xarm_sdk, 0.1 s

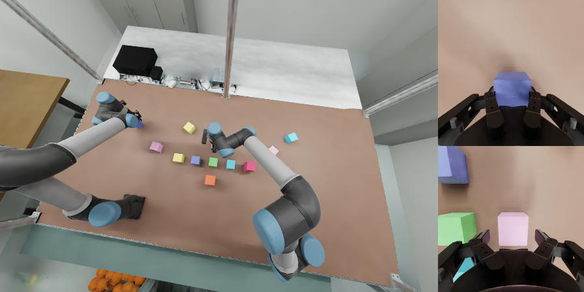R 506 28 73, 0 0 -100, 100 2 0, 85. L 597 667 68, -1 0 -100, 75 -66 -1, 50. Camera 250 -34 959, 27 4 -96, 15 -99 0
right.set_servo_cartesian([506.3, 28.3, 73.4, -179.8, 0.0, 91.1])
right.set_gripper_position(849)
left.set_servo_cartesian([596.9, 666.6, 68.0, -179.4, 0.5, 48.4])
left.set_gripper_position(496)

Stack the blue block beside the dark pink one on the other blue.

right.set_servo_cartesian([507.2, 29.2, 93.9, -180.1, -0.2, 91.1])
right.set_gripper_position(850)
left.set_servo_cartesian([599.6, 666.5, 86.7, -179.7, 0.2, 48.4])
left.set_gripper_position(94)
